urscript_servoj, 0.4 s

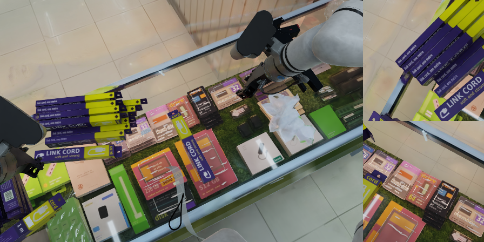R joints -79 -22 -3 -93 -48 -57 174, 397 -263 101, 34 9 -94, 52 -85 10, 39. L joints -68 -46 108 89 89 95 -163, 433 247 128, 43 -3 -90, -80 -48 -36, 30. Camera 118 43 743, 37 -18 -91, -43 -90 0
servoj([-1.3799, -0.3858, -0.0479, -1.6215, -0.8360, -0.9926, 3.0388]) # right
rq_move(94) # right
servoj([-1.1802, -0.8109, 1.8867, 1.5473, 1.5618, 1.6622, -2.8512]) # left
rq_move(133) # left

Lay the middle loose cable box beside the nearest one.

servoj([-1.3318, -0.4544, -0.0211, -1.6389, -0.8374, -0.9804, 3.0635]) # right
rq_move(90) # right
servoj([-1.1293, -0.7827, 1.8556, 1.4939, 1.5486, 1.6533, -2.6994]) # left
rq_move(137) # left
